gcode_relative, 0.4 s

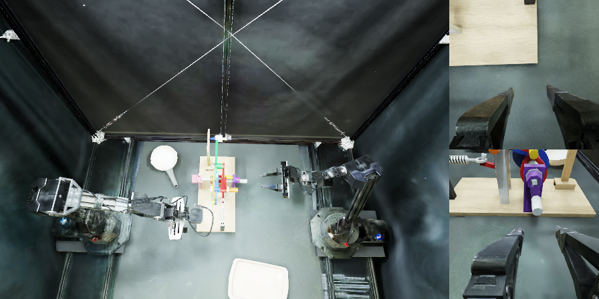R 201 -173 77, 2 97 -25, 100 0 5, 34. L 13 132 93, 1 -36 -93, -100 -1 0, 39. Camera -218 11 1249, 43 -1 -90, 2 -100 2

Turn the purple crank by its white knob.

M2
